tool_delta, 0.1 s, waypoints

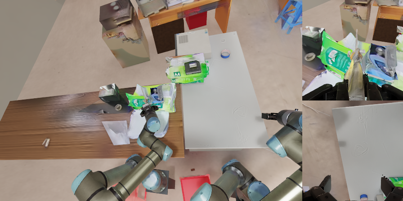R 439 934 346, 6 88 47, -99 0 14, 87. L -282 1066 535, -28 65 71, 93 0 36, 26. Camera 1359, -21 85 48, 97 24 0

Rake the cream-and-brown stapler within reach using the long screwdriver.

L520428522515500487474
